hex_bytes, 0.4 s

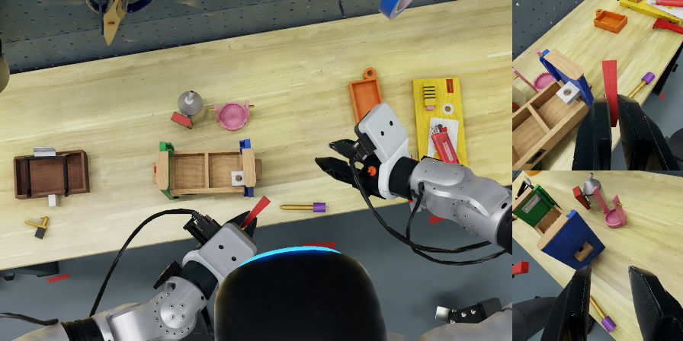R 96 898 172, -76 54 36, 61 39 69, 28. L -11 910 87, 53 49 70, 73 16 -67, 7. Camera 1029, 0 99 17, 100 0 0

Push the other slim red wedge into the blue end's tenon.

8467548469C07EC93697F94D6808B08569BF8E1FFF
